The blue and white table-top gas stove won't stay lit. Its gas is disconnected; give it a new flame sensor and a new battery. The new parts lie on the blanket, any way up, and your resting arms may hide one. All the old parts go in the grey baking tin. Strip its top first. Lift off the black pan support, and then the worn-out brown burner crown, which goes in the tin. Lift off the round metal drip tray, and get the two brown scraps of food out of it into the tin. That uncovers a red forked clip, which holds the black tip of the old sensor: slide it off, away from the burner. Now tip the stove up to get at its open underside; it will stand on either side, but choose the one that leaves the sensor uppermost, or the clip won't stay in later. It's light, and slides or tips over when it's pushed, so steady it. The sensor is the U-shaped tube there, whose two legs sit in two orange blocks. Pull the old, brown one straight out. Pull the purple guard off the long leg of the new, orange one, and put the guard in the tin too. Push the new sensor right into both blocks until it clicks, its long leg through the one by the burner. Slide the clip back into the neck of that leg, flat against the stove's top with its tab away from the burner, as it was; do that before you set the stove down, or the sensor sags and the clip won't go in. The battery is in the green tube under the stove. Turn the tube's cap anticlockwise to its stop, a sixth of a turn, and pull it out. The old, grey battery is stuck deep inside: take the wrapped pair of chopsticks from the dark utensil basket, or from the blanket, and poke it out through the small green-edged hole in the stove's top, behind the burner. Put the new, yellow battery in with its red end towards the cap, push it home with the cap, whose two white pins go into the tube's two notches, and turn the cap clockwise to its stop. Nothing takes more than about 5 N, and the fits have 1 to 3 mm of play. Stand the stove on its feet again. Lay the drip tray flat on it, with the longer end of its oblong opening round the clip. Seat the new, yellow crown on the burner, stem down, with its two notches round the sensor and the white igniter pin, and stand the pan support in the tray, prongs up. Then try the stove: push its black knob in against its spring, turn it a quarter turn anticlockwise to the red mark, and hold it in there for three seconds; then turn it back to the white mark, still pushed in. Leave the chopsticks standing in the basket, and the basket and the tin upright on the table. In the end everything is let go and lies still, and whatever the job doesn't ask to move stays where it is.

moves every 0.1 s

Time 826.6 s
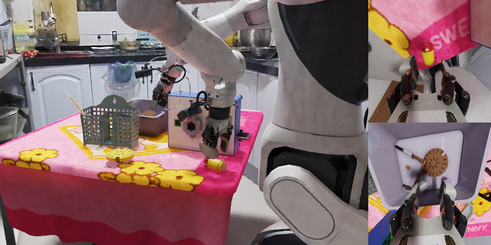C516 R474580576459589520541498591047e569487555 L526590470496599515574492567055e486486408

R497498494 L505501499496498499495e499488520
R497498494 L501500497493497500495
R498498495 L503501498493496499500
R498498496 L505501498493496498500
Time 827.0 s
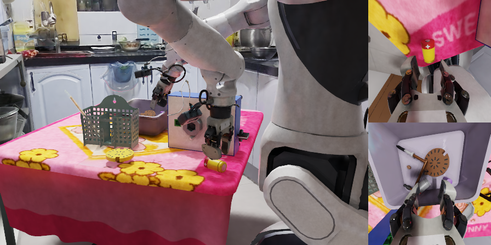C516 R474579576458589520541499591047e569486555 L527591468498600505570498572051e486483414

R499499498 L504501499495498499500e501489519
R499499498 L499499503e501490512
R499499498 L498499502
hold
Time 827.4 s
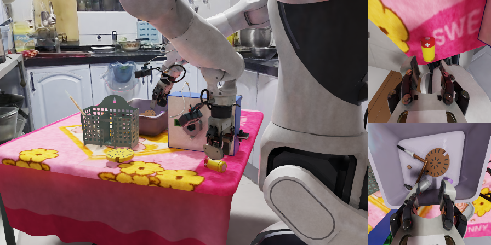C516 R473579575458589519541499591047e569486555 L528591468498600502569500573051e486482418

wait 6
L500507500
L500513500
L500514498500499499500
L500509498e502491513
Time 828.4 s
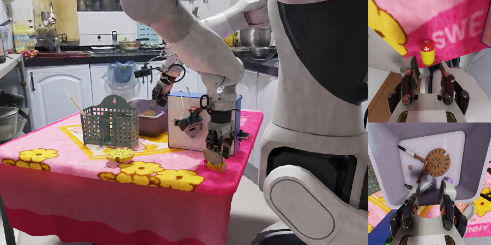C516 R473579575458589519541500591047e569486555 L528595468499600503569498573051e487483419

L500507498e503487517
L496507500
L497508499499499500500
L499508499e503494513
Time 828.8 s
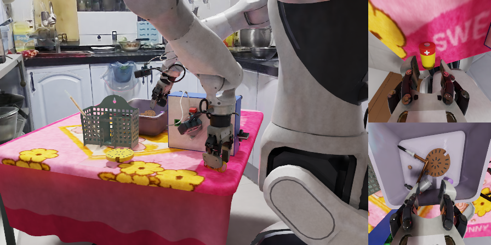C516 R473579575458589519541500591047e569486555 L528598468499600503568499573051e487480424

L500508498e504492516
L496507499
L497504499500499500460
L500501500500499500460
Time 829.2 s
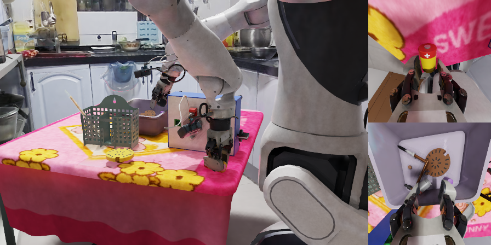C516 R473579575458589519541500591047e569486555 L527599468499600502568499573036e488479428

L500501500500500500462e501498504
L501501500500500500467e501498504
L500501499500500500467
L500500499500500500467
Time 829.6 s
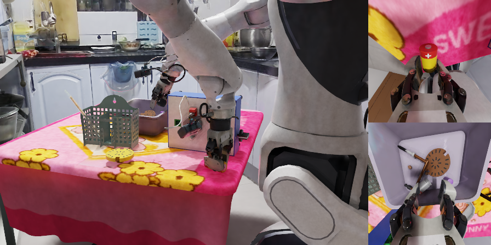C516 R473579575458589519541500591047e570485556 L527600468499600503568499573034e488477428

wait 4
R505484498 L500491499
R511467495 L500481499
R517463496494499502500 L500468504501501499490
R522470493489498504500 L500459507502503499490e503458500
